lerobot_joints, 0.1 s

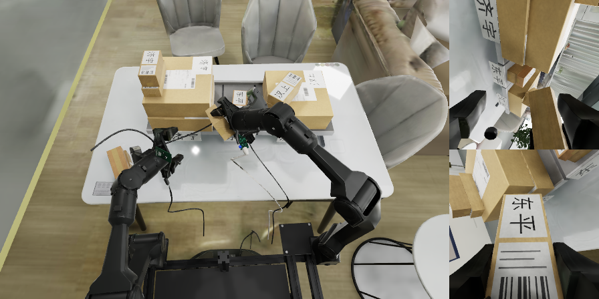R joints 46 94 -105 6 57 80, 307 51 347, 45 60 -67, -37 -55 -74, 62. L joints 4 48 -41 -55 40 -42, 269 197 288, 79 -44 -43, 48 1 88, 83. Camera -136 49 954, 50 0 -87, -1 -100 -1
{"right_j1.pos": 46.2, "right_j2.pos": 94.2, "right_j3.pos": -105.0, "right_j4.pos": 5.8, "right_j5.pos": 56.5, "right_j6.pos": 80.4, "right_grip.pos": 74, "left_j1.pos": 4.2, "left_j2.pos": 47.9, "left_j3.pos": -41.4, "left_j4.pos": -54.6, "left_j5.pos": 39.5, "left_j6.pos": -42.4, "left_grip.pos": 99}

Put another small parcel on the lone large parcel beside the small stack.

{"right_j1.pos": 47.7, "right_j2.pos": 94.9, "right_j3.pos": -107.0, "right_j4.pos": -7.6, "right_j5.pos": 59.3, "right_j6.pos": 81.1, "right_grip.pos": 61, "left_j1.pos": 9.5, "left_j2.pos": 52.0, "left_j3.pos": -42.9, "left_j4.pos": -47.6, "left_j5.pos": 42.8, "left_j6.pos": -34.4, "left_grip.pos": 100}
